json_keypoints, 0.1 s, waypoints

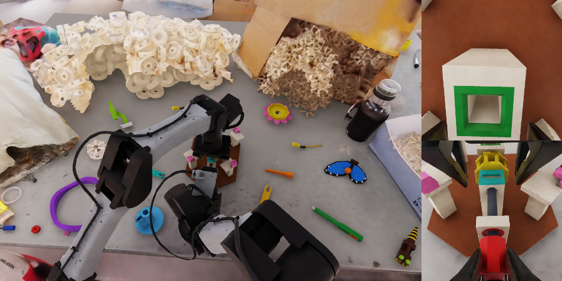R 315 -40 61, 87 -4 -49, -5 -100 0, 20. L 420 -44 56, 13 -1 -99, -4 -100 0, 62. Camera -48 -95 761, 60 7 -80, 12 -99 0
{"right": {"points": [210.2, -34.3, 119.0, 315.9, -19.8, 60.6, 313.9, -59.3, 60.6]}, "left": {"points": [404.3, -43.1, 175.2, 418.8, -84.7, 56.4, 421.7, -3.1, 56.2]}}

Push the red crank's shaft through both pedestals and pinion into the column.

{"right": {"points": [224.7, -33.2, 134.0, 335.1, -25.4, 85.7, 332.9, -52.6, 83.8]}, "left": {"points": [405.4, -43.6, 177.0, 421.6, -85.0, 58.3, 424.1, -3.3, 58.2]}}
